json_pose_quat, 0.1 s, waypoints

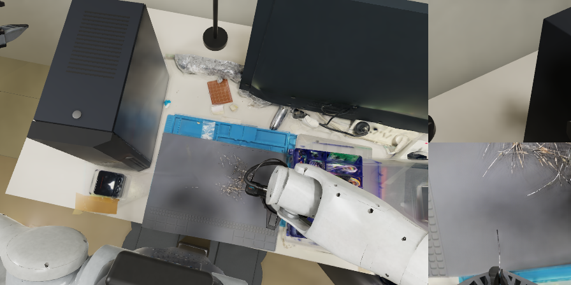R 228 -188 140, -3 0 -100, 100 -6 -3, 1. L 456 498 370, 71 -41 -57, -51 -86 -1, 80. Camera 160 -43 910, 23 6 -97, 24 -97 0
{"right": {"position": [0.228, -0.188, 0.140], "rotation": [0.008, -0.729, -0.685, 0.010], "gripper": 0.001}, "left": {"position": [0.456, 0.498, 0.370], "rotation": [0.120, 0.854, -0.235, 0.448], "gripper": 0.080}}

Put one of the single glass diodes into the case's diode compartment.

{"right": {"position": [0.250, -0.275, 0.150], "rotation": [0.001, -0.722, -0.692, -0.002], "gripper": 0.000}}
